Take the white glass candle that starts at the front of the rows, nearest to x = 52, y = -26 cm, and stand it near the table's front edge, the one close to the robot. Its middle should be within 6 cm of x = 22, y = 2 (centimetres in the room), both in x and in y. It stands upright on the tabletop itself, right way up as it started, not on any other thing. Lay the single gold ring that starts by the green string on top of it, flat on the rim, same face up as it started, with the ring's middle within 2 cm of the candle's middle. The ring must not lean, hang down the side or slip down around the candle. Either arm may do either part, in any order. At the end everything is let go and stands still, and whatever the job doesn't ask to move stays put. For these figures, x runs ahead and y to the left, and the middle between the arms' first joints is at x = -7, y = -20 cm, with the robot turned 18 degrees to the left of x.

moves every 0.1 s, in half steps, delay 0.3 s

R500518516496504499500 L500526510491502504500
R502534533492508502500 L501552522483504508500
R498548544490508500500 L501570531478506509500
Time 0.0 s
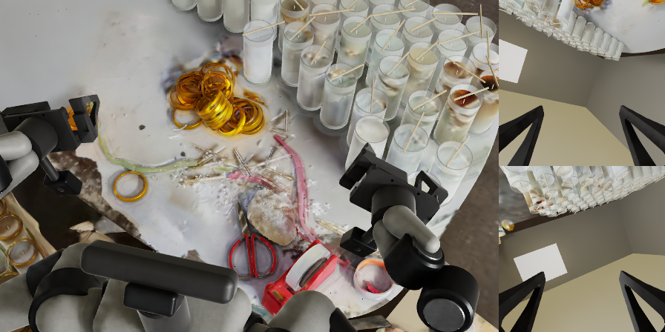C557 R551695380517537591411466531089e565740284 L429696409525538589406533512090e373740329

R500548545490510500500 L499574531476504512500e495498514
R500546543490510500500 L501572529478506511500e493496516
R498548544489508498500 L500564527480504511500
R498550546489510498500 L502566526480506511500
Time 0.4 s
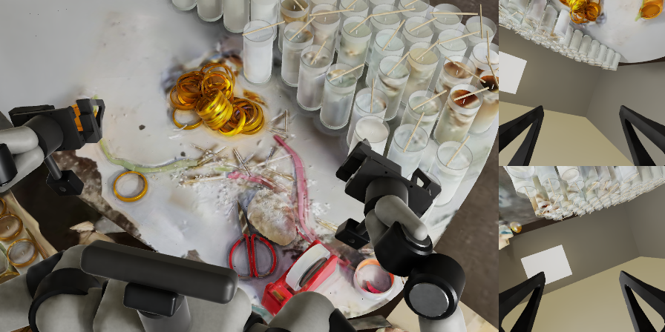C557 R551701386523541588413468537089e566738284 L429705413525548584405530511090e372739330

R498552546488510501500 L503574528476506512500
R494536528492504500500 L500544518485504506500
R494532528494504499500 L502544518487506505500
R499542539492508500500 L500558525481506508500
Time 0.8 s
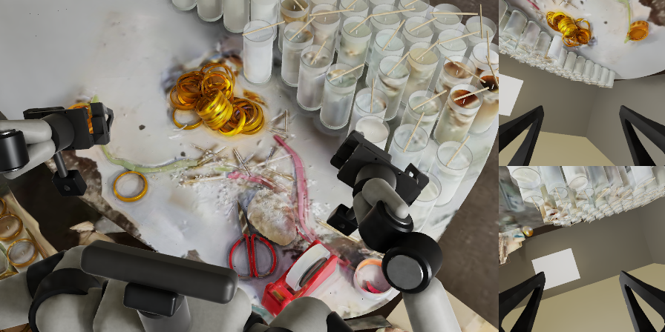C557 R552711396531547583417472547089e569733286 L429721419523564574403524509090e371736333

R497552548488508501500 L501574529476506510500
R499536529490506500500 L502544516485504508500
R500534527492506500500 L502546516485504506500
R502538536492510500500 L501558522481506507500
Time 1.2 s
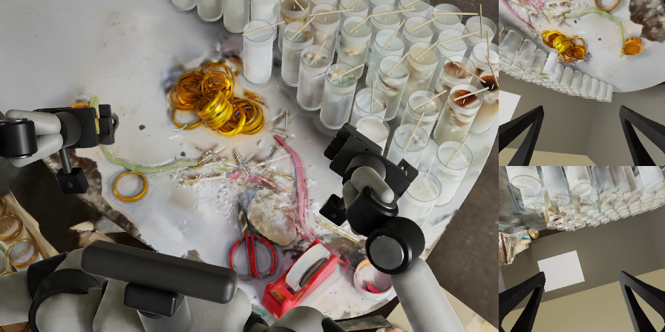C557 R551718403534551579419474552089e572727290 L429731424521573565403520509090e369733337

R500554545487512499500 L503574528476508510500
R500532527493506497500 L504544516487506507500
R500530527494506499500 L504544516487506507500
R505538538492510500500 L501558520481506507500
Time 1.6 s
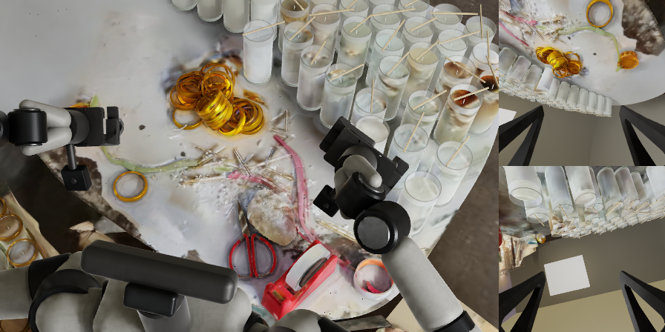C557 R551725409538555574421477557089e575723296 L429740428519580556402517509090e369729341

R503552547487512499500 L500576527476506510500
R500532527492508500500 L503546514485504506500
R503528528492508500500 L505546511485504506500
R507538537492512500500 L502560516481506507500
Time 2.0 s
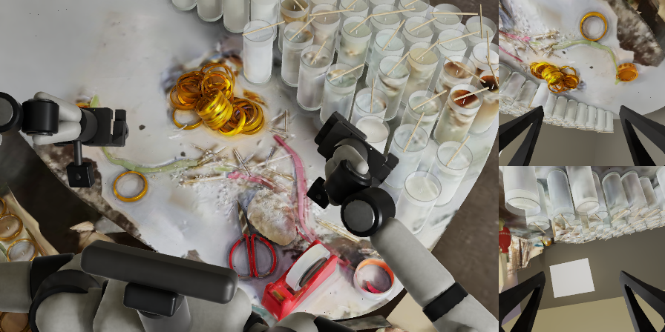C557 R550732416542558569424481562089e577718304 L429750432517587546401513510090e369724348

R505550546489512498500 L501578520476508510500
R500534527491506498500e502462543 L502548510485506508500
R504530528492508500500e498454546 L502546508485504508500e511460537
R501522541496510499500 L500560510481504507500e518448549
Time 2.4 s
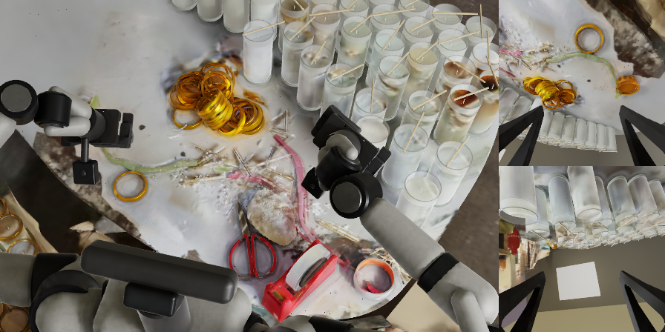C557 R550741424547563562428486568089e578712316 L429762437513593533401509512090e370718356

R495534550493508497500 L502564518480508511500
R499526531494506499500 L508522519491506506500
R499534529494506499500e483464549 L500542510487504507500
R502540536492510500500e475456561 L500564502481504507500
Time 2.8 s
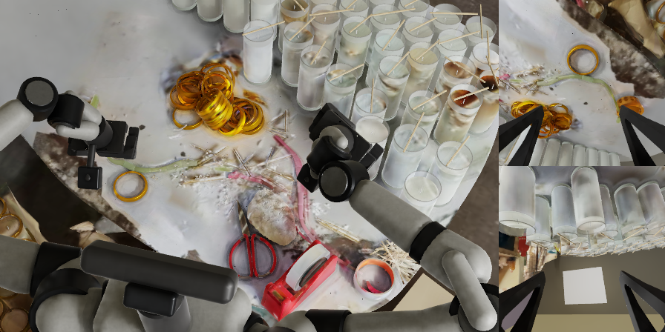C557 R550748431551566555433491573089e577705327 L429775438509598520401506514090e374711365

R502538543491508498500 L498574500480506509500
R498518535498504499500 L501556498483506506500
R502520526496506501500 L499544496487504505500e535478535
R501524520495506503500e476470537 L499540494491502504500e532476530
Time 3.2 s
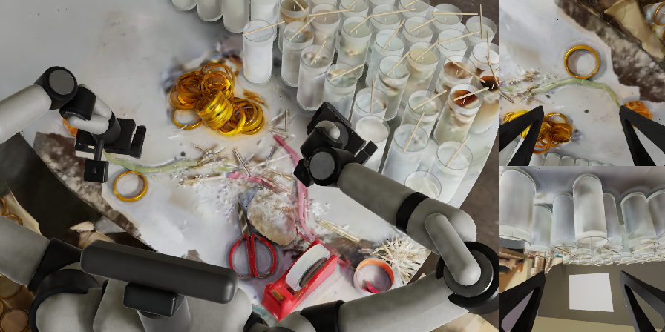C557 R550756436555569548436497577089e573699338 L430783441504599511401503515090e381704374

R503520520e473464535 L498530499495502503500
R502506518500502498500 L505516503496504501500
R500496518 L502518501
R506500515500504500500 L500520498496502501500e523486517
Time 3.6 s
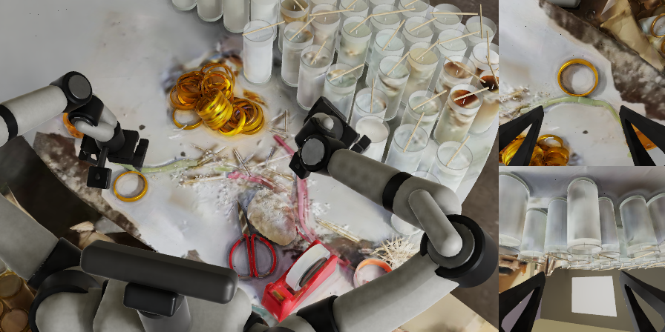C557 R550762440556571543439500579089e569696345 L429792440502600503401501517090e387702380

R505506513e484482518 L503520495e525482517
R503508514500504500500e482482521 L498516500497502503500
R505506511 L507510503
R506500509 L502508500
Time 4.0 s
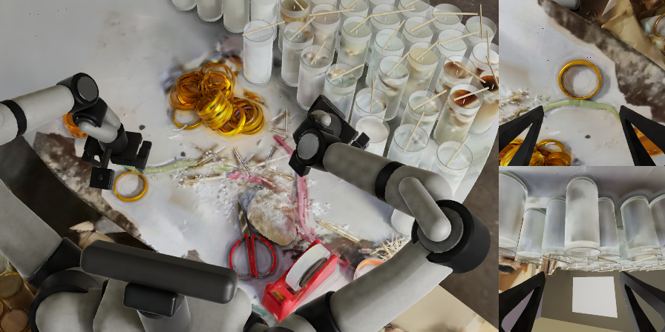C557 R550762443556571542440500580089e566693349 L428795440501600501401500516090e390700383

R506498507 L500506498e512490507
R505498505 L501504498e512490507
R505498505
R505498505 L504496501
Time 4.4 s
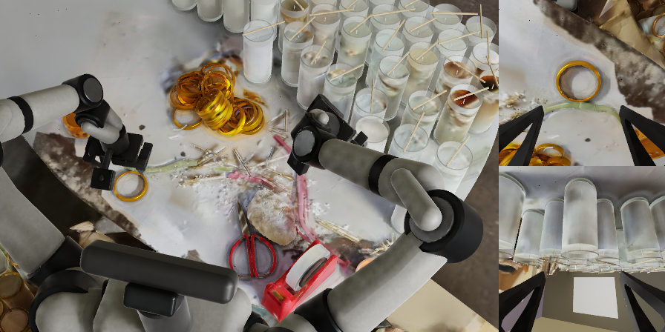C557 R550763444557570542440501580089e564692351 L429796441501600501401501517090e392699385

R505498505
hold
hold
hold
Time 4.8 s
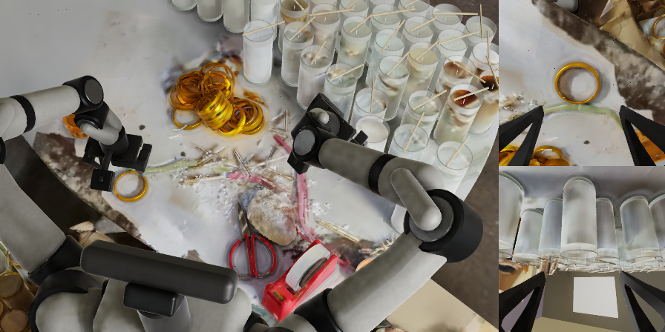C557 R550763444557570542440500580089e564692351 L429797441500600501401500517090e393698385

R518516506 L504518499
R534536515498502500500 L506536499
R543554519 L507548496
R538560520 L501556494496500501500e527514520
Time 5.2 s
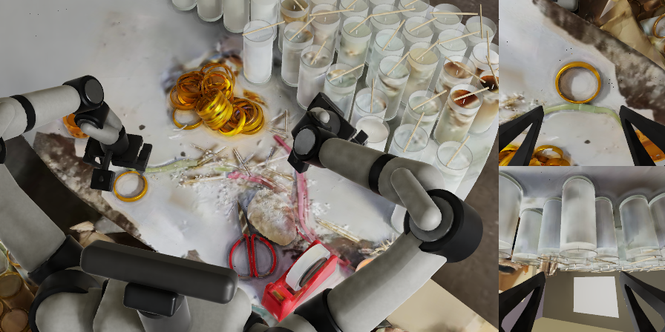C557 R550763445557570543441499580089e564692351 L429797441500600501402500517090e394698386

R524542513 L501538498e527502518
R522540513e488506519 L496532499
R521542520e485508524 L498534500
R523538519 L495540497
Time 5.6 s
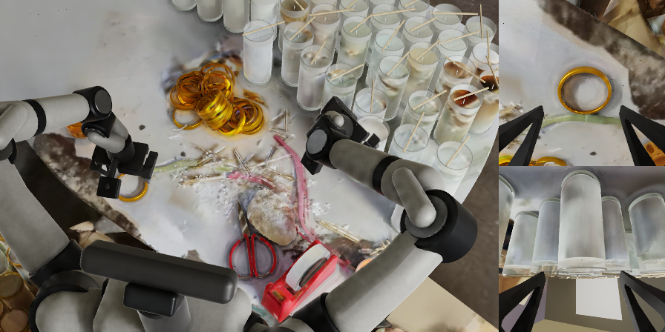C557 R558772448557571541442500582089e564697354 L431804440501600500402501519090e396701388

R516534515 L499536494
R510528508 L500522500e515504511
R507522503 L500514502e516498508
R505512503 L493514497
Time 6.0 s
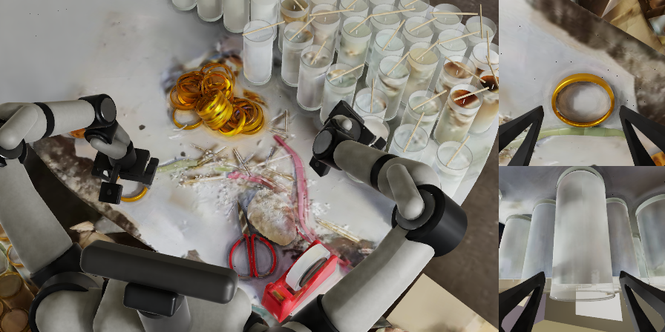C557 R563779452557571541442499582089e562699357 L431810440500600500402500519090e399703390

R505508503 L496510501
R502506501500498500460 L496510499500498502460
R498504500498498500460e493492506 L494506499500498502460
R500502500498498499460e493492506 L493506497498498500460
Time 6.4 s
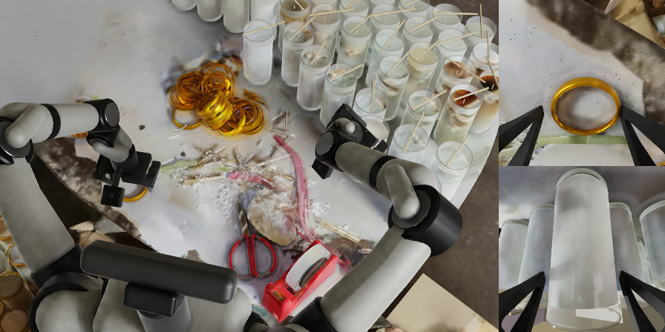C557 R565783453557571541442500582089e561701358 L432812440501600500402501519090e401704391

R500502498498498499460 L494504499498498500460
R500502498500498498460 L494506499499498502460
R500502498500500498460 L495506495
R492484494 L493484496
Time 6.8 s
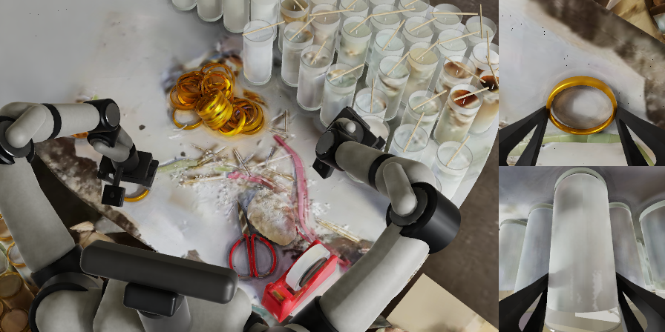C557 R565783453557571541442499581069e560701359 L432812441500600501402500519078e401703391

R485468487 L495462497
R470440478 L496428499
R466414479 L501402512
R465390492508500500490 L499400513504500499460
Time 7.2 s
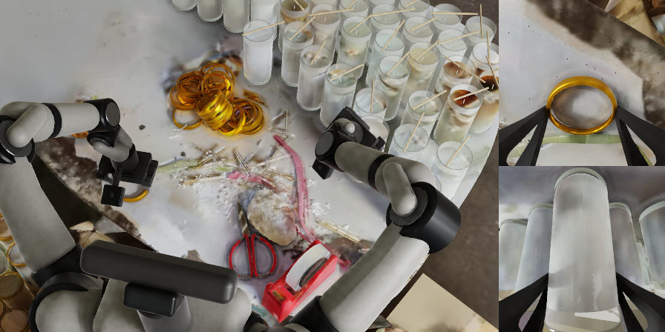C557 R564783451557571540441501581069e561699358 L431811439499600498402500519078e401701391

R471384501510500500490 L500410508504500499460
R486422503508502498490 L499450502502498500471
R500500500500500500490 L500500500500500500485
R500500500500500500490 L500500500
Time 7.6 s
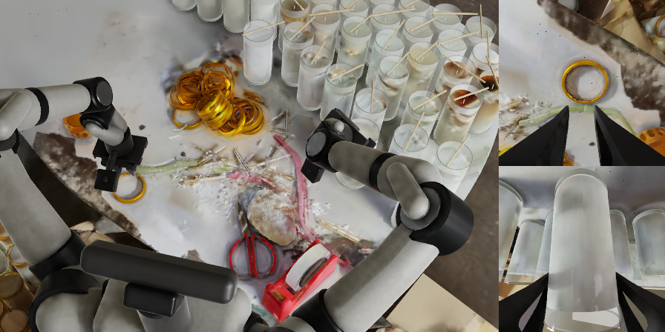C557 R557771445556573539441502581069e562693354 L431794440500600500402500519016e399693388

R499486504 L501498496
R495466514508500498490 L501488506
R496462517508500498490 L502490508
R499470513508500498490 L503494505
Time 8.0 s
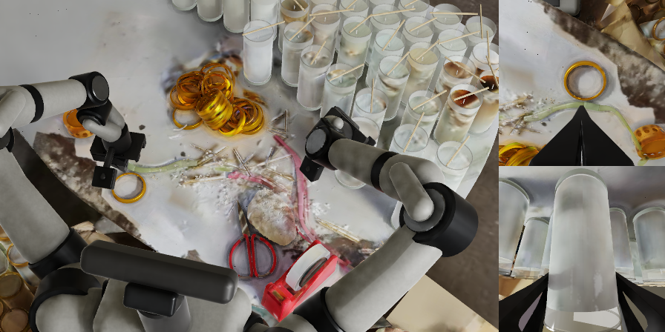C557 R556773443556574536441505581069e563691353 L431793439500600498402501518000e398691387

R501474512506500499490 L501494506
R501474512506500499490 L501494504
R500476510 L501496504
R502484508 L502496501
